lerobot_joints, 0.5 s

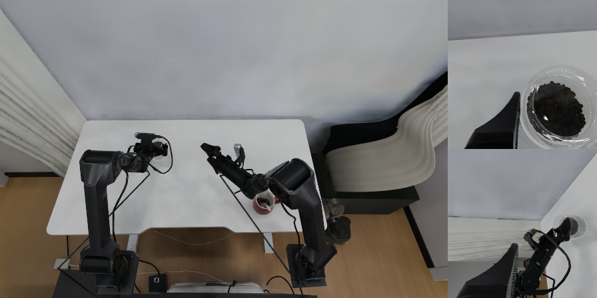R joints 36 121 -45 -7 -65 86, 377 13 261, 71 70 -14, -2 -17 -98, 92. L joints -2 137 -64 0 -33 1, 519 266 104, 79 -7 -61, -9 -100 0, 90. Camera -88 -26 1059, 52 -2 -86, -3 -100 1
{"right_j1.pos": 36.1, "right_j2.pos": 121.4, "right_j3.pos": -44.5, "right_j4.pos": -7.3, "right_j5.pos": -64.9, "right_j6.pos": 86.0, "right_grip.pos": 92, "left_j1.pos": -2.4, "left_j2.pos": 136.6, "left_j3.pos": -63.8, "left_j4.pos": 0.1, "left_j5.pos": -32.6, "left_j6.pos": 1.0, "left_grip.pos": 90}

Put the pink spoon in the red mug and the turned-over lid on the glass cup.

{"right_j1.pos": 36.1, "right_j2.pos": 121.4, "right_j3.pos": -44.5, "right_j4.pos": -7.3, "right_j5.pos": -64.9, "right_j6.pos": 86.0, "right_grip.pos": 93, "left_j1.pos": -2.1, "left_j2.pos": 136.0, "left_j3.pos": -68.1, "left_j4.pos": 0.9, "left_j5.pos": -21.7, "left_j6.pos": 0.2, "left_grip.pos": 84}
